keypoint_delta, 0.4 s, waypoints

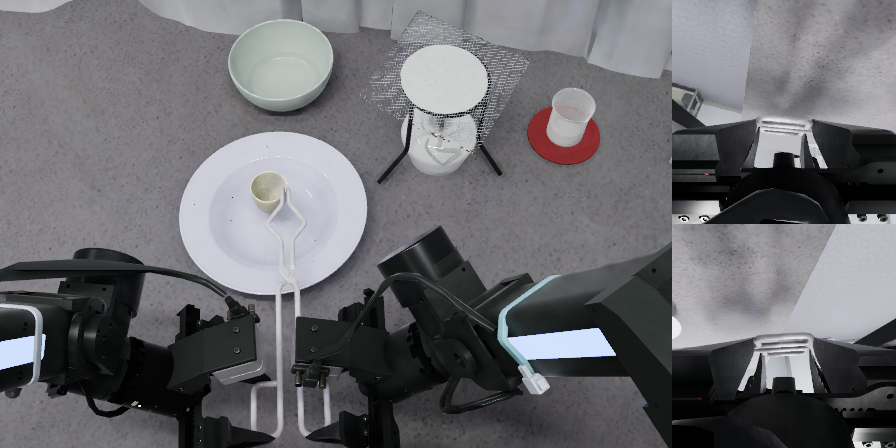R -49 752 230, -73 67 -12, 2 -15 -99, 60. L -106 749 227, 73 68 -3, -12 18 98, 59. Camera 877, -4 87 49, 100 4 0

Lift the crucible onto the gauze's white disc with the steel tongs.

R552372561498491465495503545 L556373566508489459497504539
